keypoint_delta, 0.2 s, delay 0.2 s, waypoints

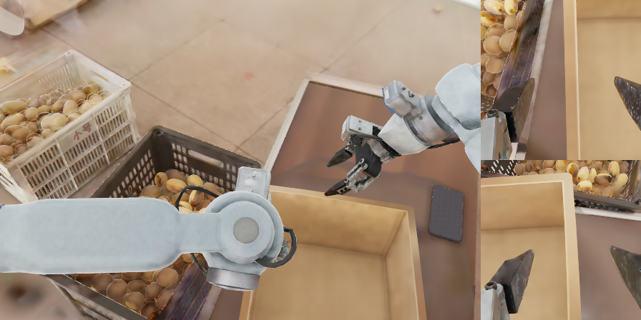R 173 674 546, -58 81 10, 17 0 99, 70. L 23 684 400, 7 89 45, 99 0 -17, 71. Camera 926, 0 75 66, 100 0 0

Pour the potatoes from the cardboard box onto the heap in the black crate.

done
